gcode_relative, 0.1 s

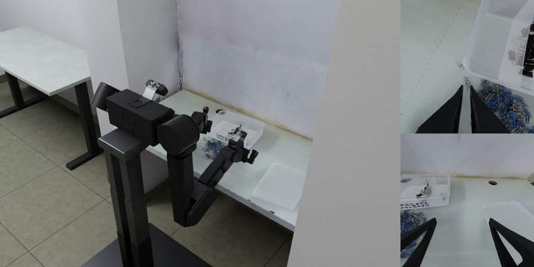R 443 -231 120, 93 0 -36, 0 -100 1, 99. L 500 88 53, 48 21 -85, 40 -92 0, 14. Camera -818 -1002 1214, 63 53 -56, 65 -76 0

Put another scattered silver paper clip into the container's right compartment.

T1 G91 G1 X0.0 Y0.0 Z0.0 A0.0 B0.0 C0.0 S99.3
T2 G91 G1 X0.3 Y-0.6 Z-4.1 A0.1 B0.2 C1.9 S15.1
